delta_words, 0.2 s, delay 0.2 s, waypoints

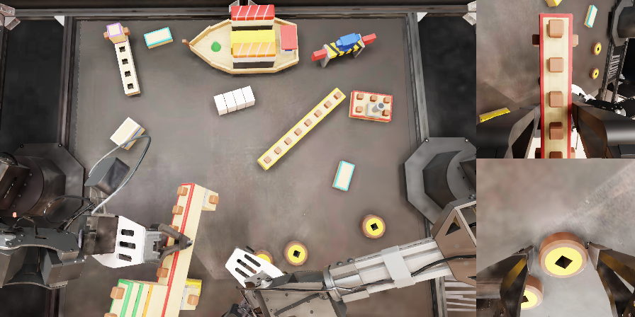R 51 685 -153, 1 100 0, -82 1 57, 58. L -100 482 -69, 66 75 -2, 75 -66 2, 31. Camera 697, 0 99 13, 100 0 0

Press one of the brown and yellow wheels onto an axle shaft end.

R left 3 up 4 away 6 cw 1 tipleft 1 open 1 L near 1 tipaway 0 close 31
